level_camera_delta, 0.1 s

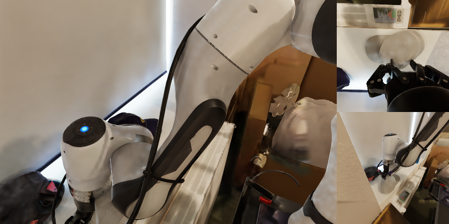R -204 568 315, -18 98 10, -46 1 -89, 63. Camera 670, 0 57 82, 100 0 0

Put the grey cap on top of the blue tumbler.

R501501500500500500458
